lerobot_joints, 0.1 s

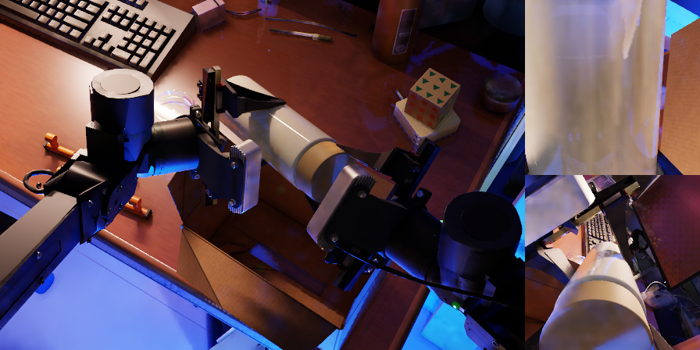R joints 35 71 57 4 -7 -42, 344 -48 292, 72 67 -19, 62 -49 62, 60. L joints -20 99 79 1 46 83, 429 16 256, 36 -90 -25, -44 7 -89, 65. Camera -5 6 874, 52 3 -86, 2 -100 -2
{"right_j1.pos": 34.9, "right_j2.pos": 71.0, "right_j3.pos": 56.5, "right_j4.pos": 4.2, "right_j5.pos": -7.4, "right_j6.pos": -42.1, "right_grip.pos": 69, "left_j1.pos": -20.1, "left_j2.pos": 99.5, "left_j3.pos": 79.0, "left_j4.pos": 1.0, "left_j5.pos": 45.8, "left_j6.pos": 83.4, "left_grip.pos": 74}

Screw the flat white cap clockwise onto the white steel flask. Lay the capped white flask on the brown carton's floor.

{"right_j1.pos": 35.4, "right_j2.pos": 71.2, "right_j3.pos": 56.0, "right_j4.pos": 5.0, "right_j5.pos": -4.7, "right_j6.pos": -30.0, "right_grip.pos": 23, "left_j1.pos": -19.9, "left_j2.pos": 99.5, "left_j3.pos": 79.2, "left_j4.pos": 1.3, "left_j5.pos": 46.1, "left_j6.pos": 83.5, "left_grip.pos": 27}
